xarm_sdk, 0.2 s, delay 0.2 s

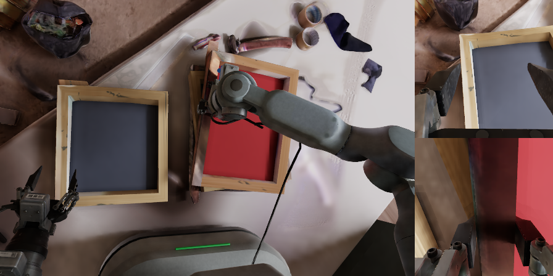R 434 -38 98, -2 -2 -100, -15 -99 3, 34. L 260 360 264, 78 -11 -62, -13 -99 2, 70. Camera 294 198 940, 7 -28 -96, 0 -96 28
right.set_servo_cartesian([434.0, -37.7, 97.8, 178.4, 1.1, -8.8])
right.set_gripper_position(287)
left.set_servo_cartesian([259.5, 359.5, 264.1, 178.3, -52.0, -5.9])
left.set_gripper_position(588)

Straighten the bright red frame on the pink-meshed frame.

right.set_servo_cartesian([433.4, -38.8, 110.9, 178.3, 1.2, -8.7])
right.set_gripper_position(0)
left.set_servo_cartesian([259.6, 359.6, 264.1, 178.2, -52.0, -5.8])
left.set_gripper_position(585)
